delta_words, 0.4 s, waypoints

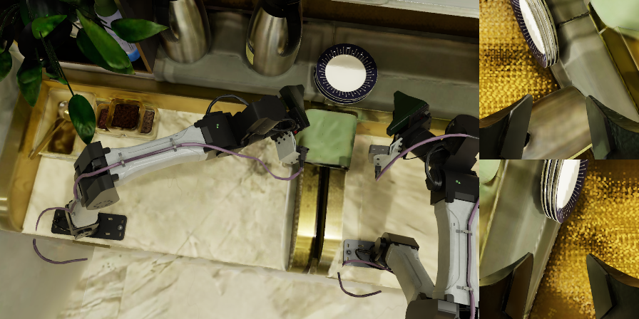R 362 837 335, -52 42 75, -29 -91 31, 61. L 125 852 364, 73 50 46, -48 86 -16, 61. Camera 1087, 0 97 24, 100 0 0

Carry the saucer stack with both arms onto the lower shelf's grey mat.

R right 3 down 15 near 4 tipnear 4 cw 1 tipleft 1 open 1 L right 24 up 6 near 16 tipnear 3 cw 5 tipright 7 open 2
